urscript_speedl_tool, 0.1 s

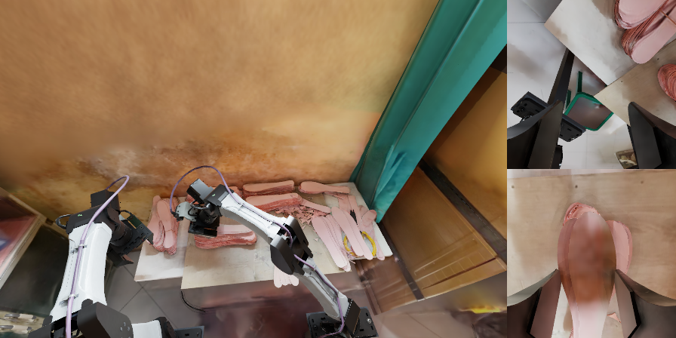R -199 739 366, -49 87 -1, -4 -1 100, 57. L -397 666 258, -16 97 17, 61 -3 79, 70. Camera 834, -2 74 68, 100 3 0

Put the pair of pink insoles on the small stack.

speedl(in_tool([-0.002, 0.004, 0.001, -0.01, -0.03, -0.01]), a=5) # right
rq_move(205) # right
speedl(in_tool([0.000, 0.000, 0.000, 0.00, 0.00, 0.00]), a=5) # left
rq_move(49) # left
